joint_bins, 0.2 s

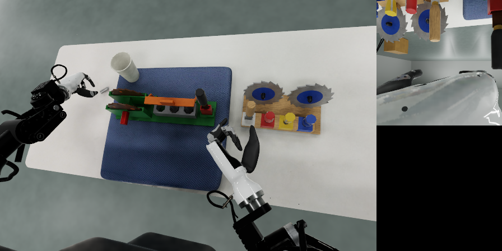R joints 14 -39 31 132 127 31 8, 360 -133 242, 88 -18 -44, 20 98 -1, 54, tips -36 109 225, -28 177 203, -40 120 159, -60 125 150, -80 130 142. L joints -53 40 -7 -53 70 -4 26, 507 426 41, 24 -34 -91, 84 55 1, 26, tips 36 124 223, 32 167 208, 41 123 159, 61 128 151, 82 135 145. Camera 228 -136 745, 22 23 -95, 14 -97 -20

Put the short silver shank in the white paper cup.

128 128 128 128 128 128 128 157 128 128 128 128 128 128 128 128 128 128 128 128 128 128 128 130 126 127 130 127 130 128 85 128 128 128 128 128 128 128 128 128 128 128 128 128 128 128
